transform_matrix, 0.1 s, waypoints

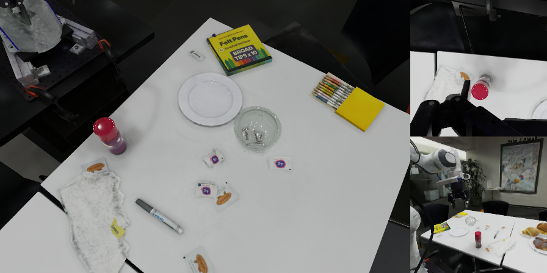R 324 -17 336, -11 -19 -98, -16 97 -17, 89. Camera 801 -134 653, -30 34 -89, 74 67 1
matrix: -0.981 -0.162 -0.109 0.324 -0.139 0.972 -0.188 -0.017 0.137 -0.169 -0.976 0.336; gripper: 0.089

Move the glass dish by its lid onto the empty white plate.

matrix: -0.979 -0.142 -0.147 0.405 -0.114 0.976 -0.185 0.030 0.170 -0.164 -0.972 0.307
